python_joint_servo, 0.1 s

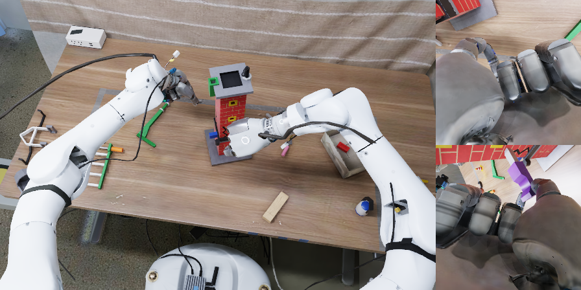R joints 13 -51 -60 -96 -96 69 -37, 516 -62 230, 53 22 -82, 29 -95 -7, 16, tips -46 -150 231, -45 -172 231, -20 -143 135, 1 -143 131, 21 -149 124. L joints -12 27 67 -69 -8 54 -37, 693 83 156, -32 -47 -82, 71 45 -54, 0, tips -57 161 212, -58 167 214, -32 149 122, -11 151 120, 9 156 112. Camera 32 -62 1116, 47 6 -88, 12 -99 0
right.servo_j([0.225, -0.886, -1.052, -1.671, -1.674, 1.198, -0.644])
right.gripper.move(0.016)
right.move_thumb(-0.046, -0.150, 0.231)
right.move_index(-0.045, -0.172, 0.231)
right.move_middle(-0.020, -0.143, 0.135)
right.move_ring(0.001, -0.143, 0.131)
right.move_little(0.021, -0.149, 0.124)
left.servo_j([-0.214, 0.471, 1.171, -1.207, -0.135, 0.937, -0.653])
left.gripper.move(0.000)
left.move_thumb(-0.057, 0.161, 0.212)
left.move_index(-0.058, 0.167, 0.214)
left.move_middle(-0.032, 0.149, 0.122)
left.move_ring(-0.011, 0.151, 0.120)
left.move_little(0.009, 0.156, 0.112)

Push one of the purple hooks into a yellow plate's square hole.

right.servo_j([0.260, -0.866, -1.083, -1.639, -1.698, 1.197, -0.675])
right.gripper.move(0.000)
right.move_index(-0.044, -0.172, 0.231)
right.move_middle(-0.020, -0.142, 0.135)
left.move_thumb(-0.057, 0.161, 0.213)
